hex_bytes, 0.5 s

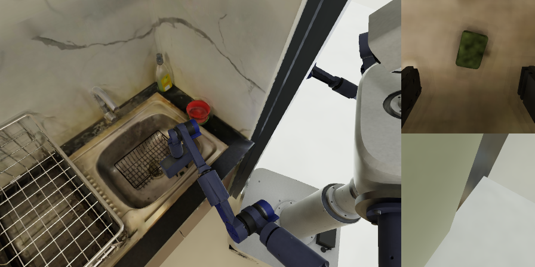R 230 762 818, -84 39 37, 28 -26 92, 82. L -86 882 352, 2 100 -3, 73 0 69, 52. Camera 946, 0 85 53, 100 0 0

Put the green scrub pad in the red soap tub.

80080080080080080001082480D9C97FE806800614
